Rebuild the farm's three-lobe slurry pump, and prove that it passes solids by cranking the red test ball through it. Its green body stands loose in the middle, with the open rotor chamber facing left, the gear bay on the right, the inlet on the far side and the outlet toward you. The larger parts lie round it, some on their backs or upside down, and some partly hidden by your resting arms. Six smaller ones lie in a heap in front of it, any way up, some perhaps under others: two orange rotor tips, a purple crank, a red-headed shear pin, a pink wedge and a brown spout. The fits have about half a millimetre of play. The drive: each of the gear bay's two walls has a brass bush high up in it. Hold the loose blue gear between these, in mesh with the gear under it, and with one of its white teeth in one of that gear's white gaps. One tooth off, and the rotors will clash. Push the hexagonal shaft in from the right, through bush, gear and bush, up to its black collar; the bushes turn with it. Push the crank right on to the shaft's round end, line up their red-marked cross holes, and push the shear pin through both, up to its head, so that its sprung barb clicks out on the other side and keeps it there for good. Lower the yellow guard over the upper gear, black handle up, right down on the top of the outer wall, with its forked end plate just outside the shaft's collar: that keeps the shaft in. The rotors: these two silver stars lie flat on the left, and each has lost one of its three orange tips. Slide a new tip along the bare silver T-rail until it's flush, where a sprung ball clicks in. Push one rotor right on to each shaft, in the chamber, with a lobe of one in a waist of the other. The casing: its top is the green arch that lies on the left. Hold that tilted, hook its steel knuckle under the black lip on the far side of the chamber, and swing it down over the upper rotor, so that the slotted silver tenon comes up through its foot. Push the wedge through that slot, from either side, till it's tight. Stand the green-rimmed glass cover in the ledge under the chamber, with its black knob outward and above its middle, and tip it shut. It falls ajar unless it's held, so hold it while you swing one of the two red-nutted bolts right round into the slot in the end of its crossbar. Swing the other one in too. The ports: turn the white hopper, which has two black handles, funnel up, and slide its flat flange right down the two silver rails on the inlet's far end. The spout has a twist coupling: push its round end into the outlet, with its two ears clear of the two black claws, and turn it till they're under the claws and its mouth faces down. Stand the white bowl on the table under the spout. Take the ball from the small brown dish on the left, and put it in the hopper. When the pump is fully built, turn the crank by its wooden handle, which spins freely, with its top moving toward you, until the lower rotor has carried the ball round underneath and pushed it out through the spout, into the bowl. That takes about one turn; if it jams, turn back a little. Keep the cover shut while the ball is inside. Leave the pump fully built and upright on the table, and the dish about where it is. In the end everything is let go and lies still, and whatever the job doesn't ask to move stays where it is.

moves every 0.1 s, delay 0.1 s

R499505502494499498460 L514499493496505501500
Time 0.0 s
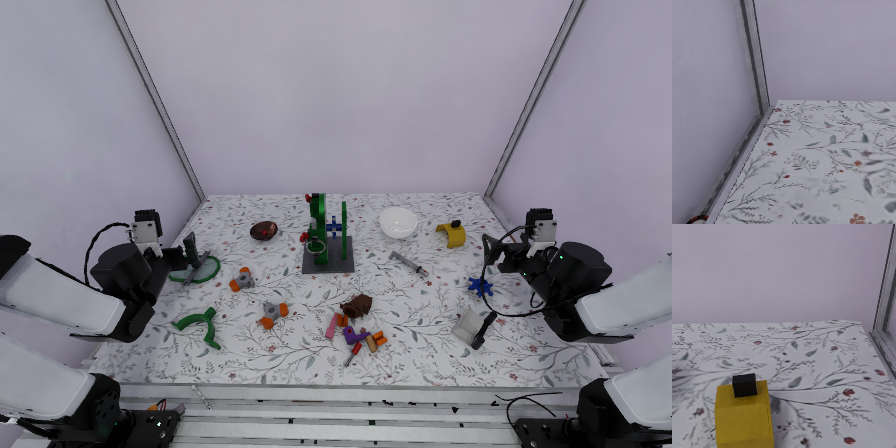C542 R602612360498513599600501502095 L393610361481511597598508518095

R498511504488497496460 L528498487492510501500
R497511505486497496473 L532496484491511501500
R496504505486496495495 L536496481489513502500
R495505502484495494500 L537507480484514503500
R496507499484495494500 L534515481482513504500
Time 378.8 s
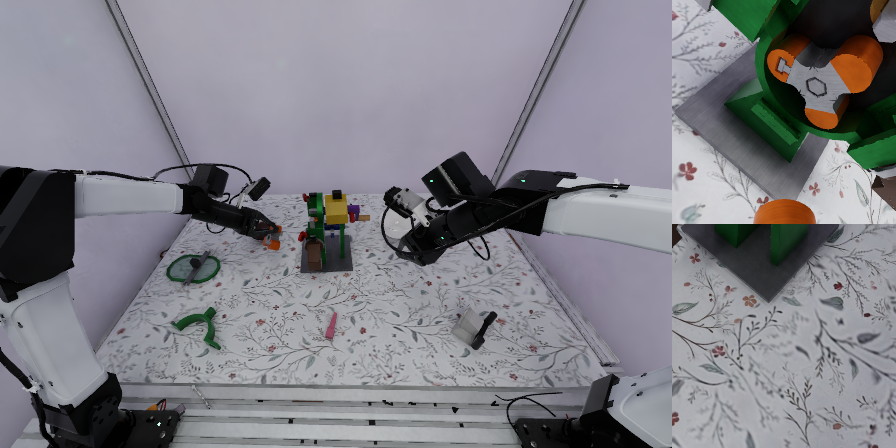C542 R534602341462582542572497570048 L457615372581555519550452428026

L523452515528525477490
L522453513528525477490
L521454512527525477490
L522455510527525477490
L521460506523520482490
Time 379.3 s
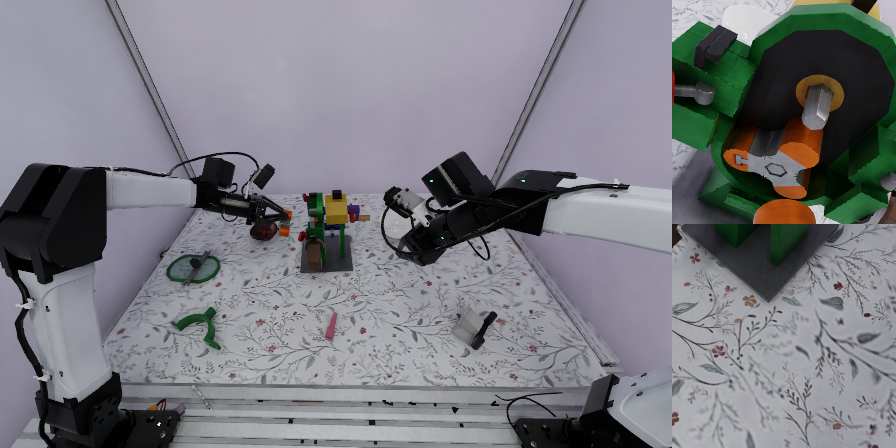C542 R534602341462582542572497570048 L466607379594532507520462409026

L519467500518515486490
L516471497514511489490
L515473497512509491490
L515476498511507492490
L514478500509506493490
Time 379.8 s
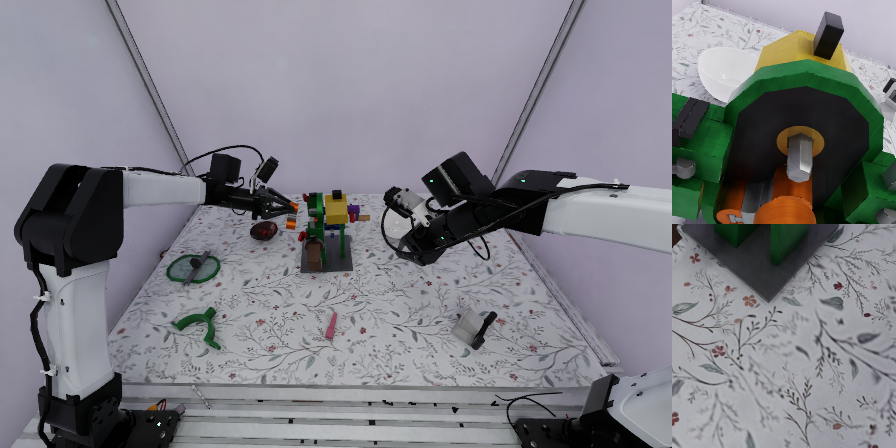C542 R534602341462582542572497570048 L470603380597525502510470405026

L514479500508506493490
L511481500507505494490
L508481500507505494490
L505480501507504494490
L504480501508504494490
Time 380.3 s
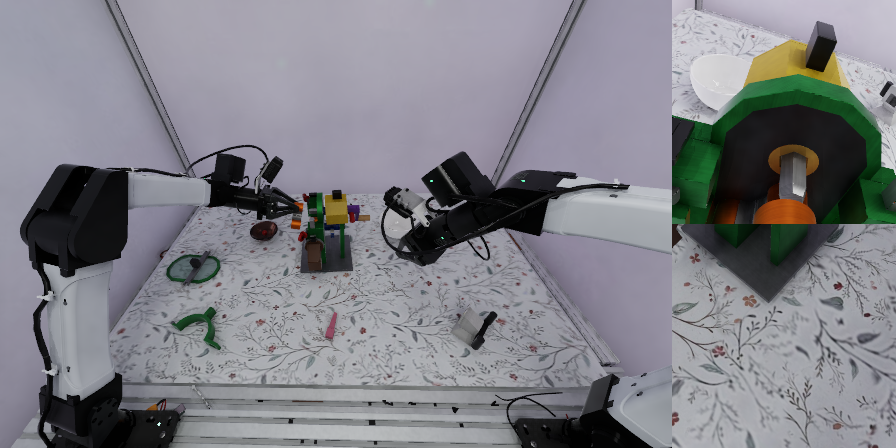C542 R534602341462582542572497570048 L473603380597524501509470405026

L504481501508504494490
L504481500507504495490
L503483499506504495490
L503486499505504496490
L502490499503503498490
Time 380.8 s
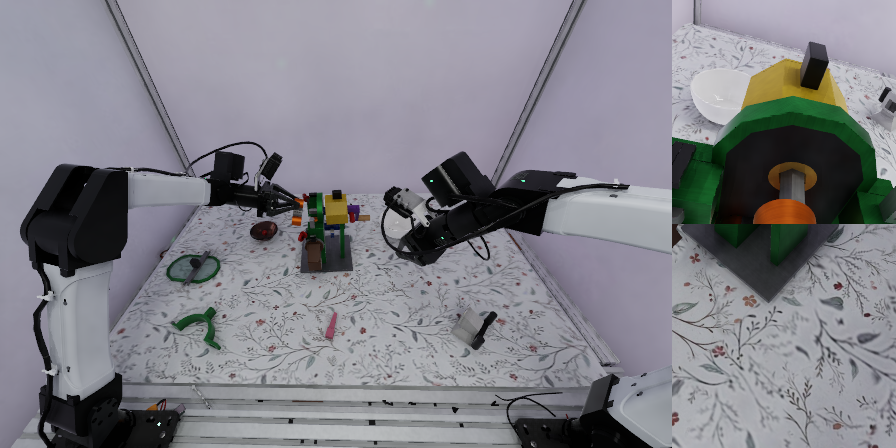C542 R534602341462582542572497570048 L473600380598521501506474404026

L501495499
hold
L500504498
L499505499
L499505499
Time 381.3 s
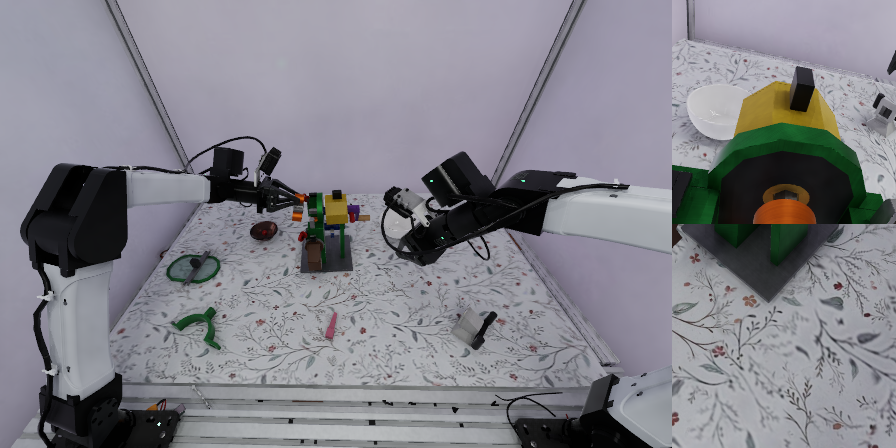C542 R534602341462582542572497570048 L474597380598519499503477403026

L499504500
L499503500
L500502501
L500502501
L500502501
